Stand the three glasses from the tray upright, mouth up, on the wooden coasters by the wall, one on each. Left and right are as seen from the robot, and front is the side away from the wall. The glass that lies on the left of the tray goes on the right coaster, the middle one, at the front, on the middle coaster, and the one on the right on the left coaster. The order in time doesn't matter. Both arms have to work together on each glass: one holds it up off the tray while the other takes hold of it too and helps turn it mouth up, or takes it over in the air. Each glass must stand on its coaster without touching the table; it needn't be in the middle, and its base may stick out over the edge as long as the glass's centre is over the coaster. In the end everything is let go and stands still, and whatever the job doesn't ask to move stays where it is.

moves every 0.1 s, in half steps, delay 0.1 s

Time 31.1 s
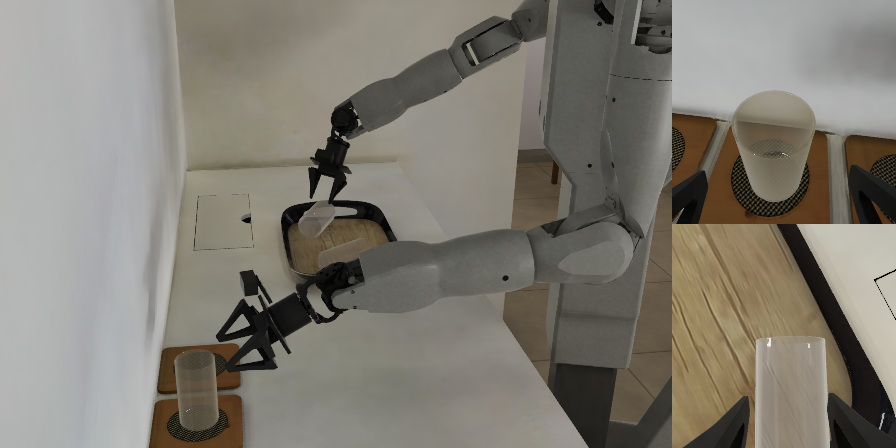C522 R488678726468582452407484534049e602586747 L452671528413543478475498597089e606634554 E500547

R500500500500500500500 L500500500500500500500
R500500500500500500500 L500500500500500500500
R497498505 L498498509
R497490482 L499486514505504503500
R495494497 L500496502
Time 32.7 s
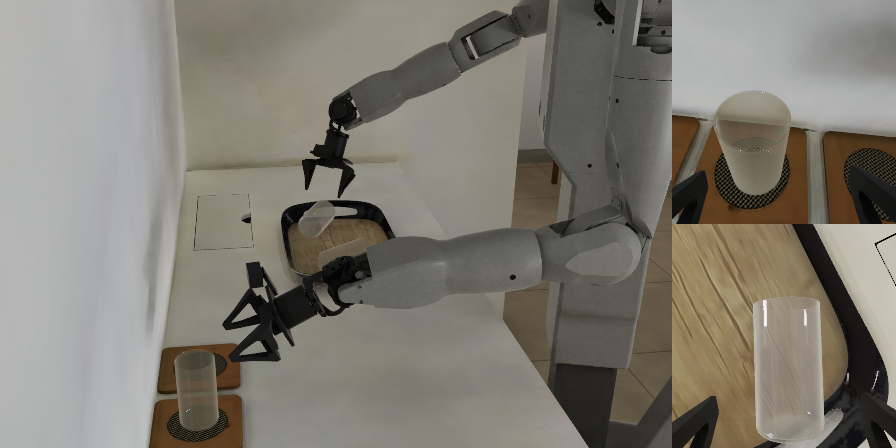C522 R490677735475589462407489535088e601583748 L453669531411543484479494598089e608634553 E500547

R501504516507500493500
R498502511505500495500
R497508505
R498514500504500497500
R499516496
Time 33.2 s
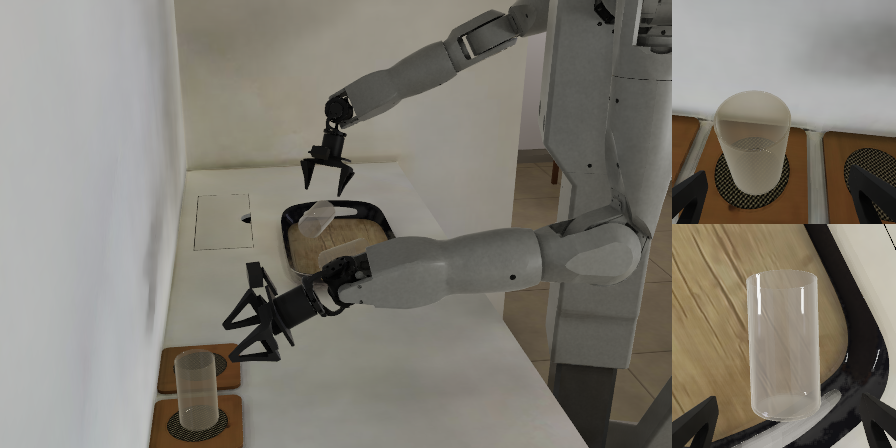C522 R490678739478591466407491535088e599582747 L453669531411543484479494598089e608634553 E500547

R499514494
R499514494
R501510496
R504506497
R502502498
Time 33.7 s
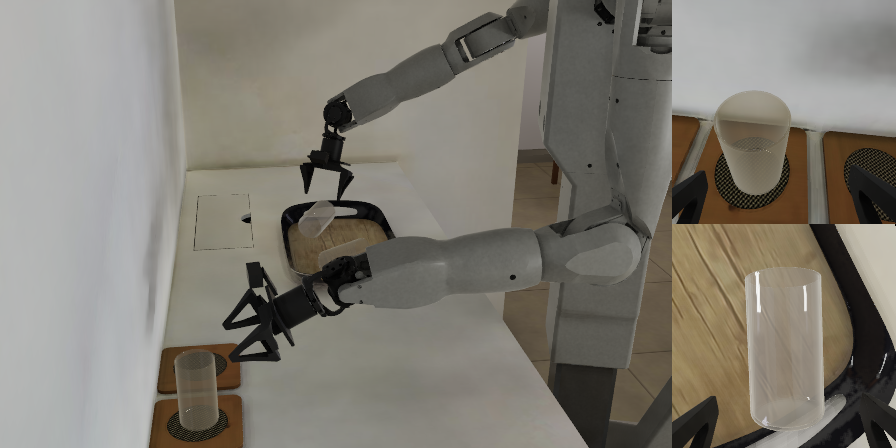C522 R489680738479592466407492535088e598583746 L453669531411543484479494598089e608634553 E500547

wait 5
R499516494500498498500
R497532492
R492556481502498498500
R489566474
R489562472
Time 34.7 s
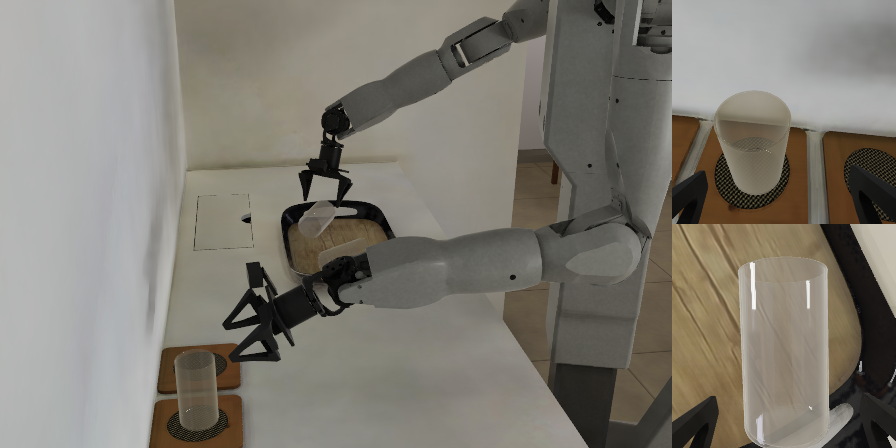C522 R488687738481593468406492534088e594586742 L453669531411543484479494598089e608634553 E500547

R489550474
R495534485
R497522492
R497510496500500500462
R500504502500500500462
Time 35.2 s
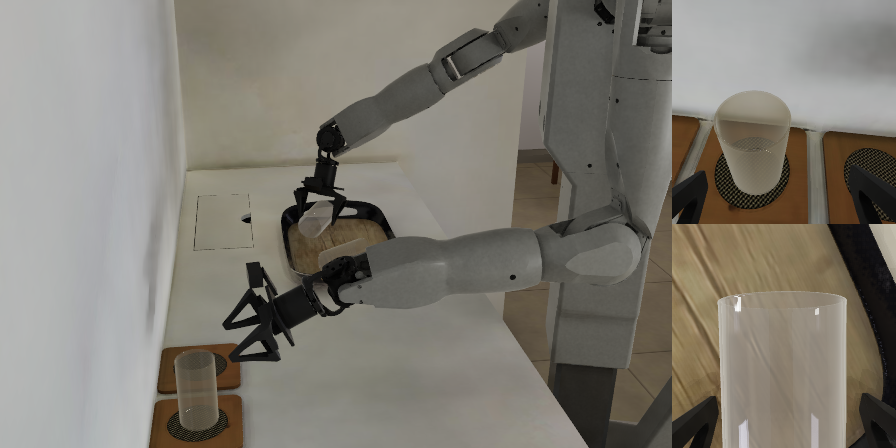C522 R485696732481592467406493533082e588591733 L453669531411543484479494598089e608634553 E500547

R503502504500500500476
R503500504500500500486
R503500504500500500486
R501500504500500500486
R503490504 L501494508500506502500
R503480504 L505488515503510506500
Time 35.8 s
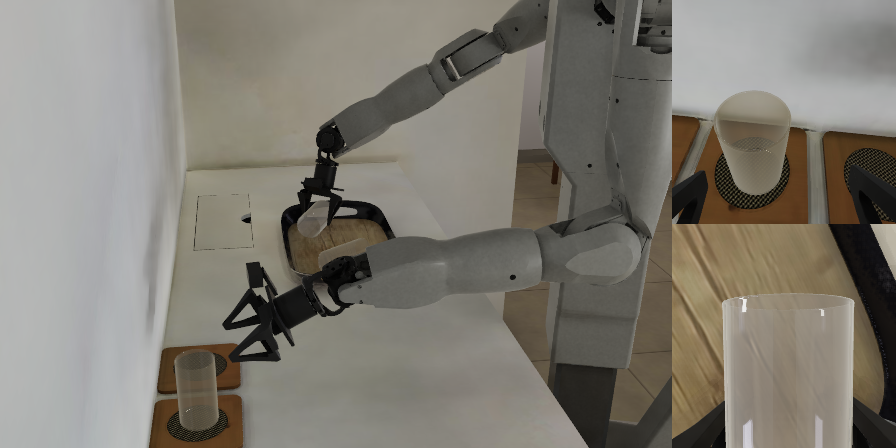C522 R485696732481592467406493533065e588591734 L453669531411543484479494598089e609634553 E500547

R499452496497502505490 L512478532508516509500
R496432487494502509490 L518470545510520508500
R494444489495502507490 L515478536505516507500
R495454483494504511490 L514476534505512507500
R491454461491504516490 L515470540505514507500
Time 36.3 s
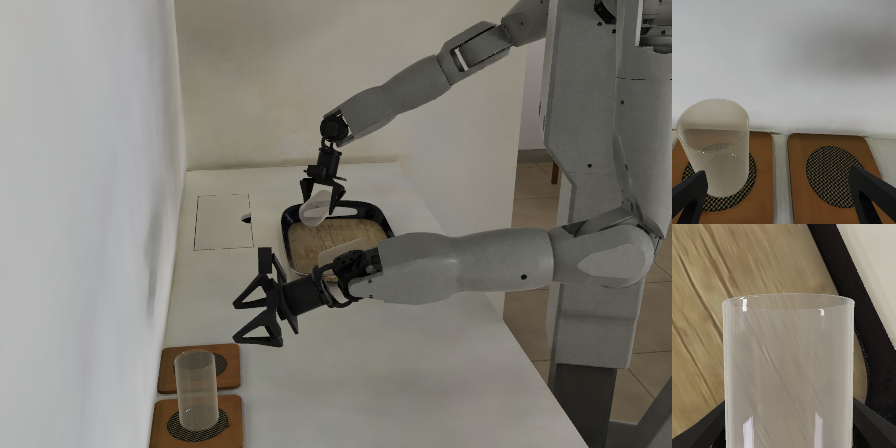C522 R486687730477591465406490534065e595588741 L455664539408538497492487599089e614635552 E500547

R487448441487500519490 L518468545507516507500
R494458444489500516490 L518472545507516507500
R494460444489502516490 L518470541505516507500
R494458442489502516490 L518470543505516507500
R493454440487502517490 L519468547508516509500
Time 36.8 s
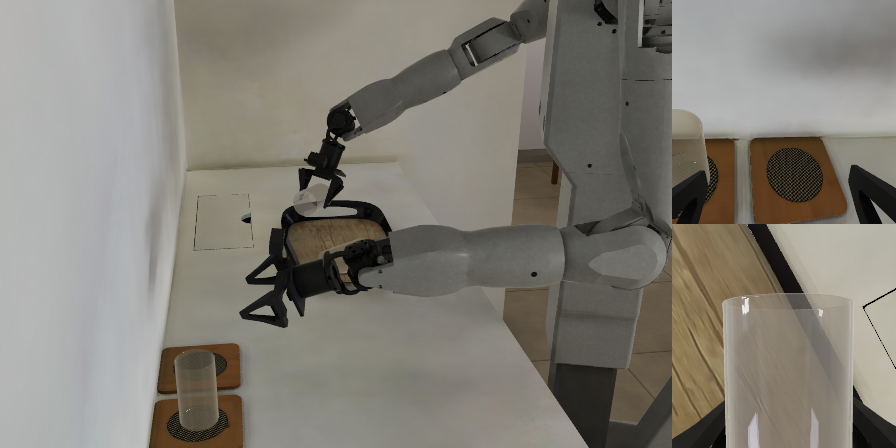C522 R483676716464583457409479536065e601586746 L459656550406532511505481598089e618635551 E500547

R491452439487502517490 L518468545508516509500
R491454441489502516490 L518468545508516509500
R491456441489502518490 L518468545505516507500
R490454437487502519490 L518468545505516507500
R493456438487502517490 L516468546508516509500
